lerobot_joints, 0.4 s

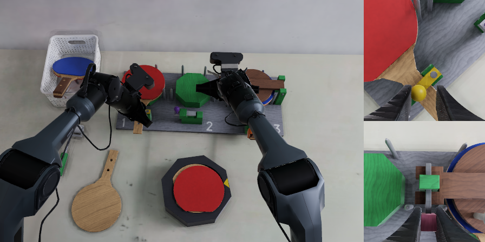R joints 20 132 -108 -14 44 28, 545 -146 97, 51 0 -86, 0 -100 0, 14. L joints -20 130 -103 -11 51 30, 478 92 81, 26 -24 -94, -70 -71 -2, 27. Camera -2 -50 946, 46 2 -89, 4 -100 0
{"right_j1.pos": 20.1, "right_j2.pos": 131.7, "right_j3.pos": -107.6, "right_j4.pos": -14.1, "right_j5.pos": 43.5, "right_j6.pos": 27.8, "right_grip.pos": 14, "left_j1.pos": -20.1, "left_j2.pos": 130.4, "left_j3.pos": -103.0, "left_j4.pos": -10.8, "left_j5.pos": 50.9, "left_j6.pos": 29.9, "left_grip.pos": 27}

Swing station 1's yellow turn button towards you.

{"right_j1.pos": 20.1, "right_j2.pos": 131.7, "right_j3.pos": -107.6, "right_j4.pos": -14.2, "right_j5.pos": 43.5, "right_j6.pos": 27.8, "right_grip.pos": 0, "left_j1.pos": -21.3, "left_j2.pos": 127.8, "left_j3.pos": -98.7, "left_j4.pos": -11.4, "left_j5.pos": 48.5, "left_j6.pos": 29.8, "left_grip.pos": 27}
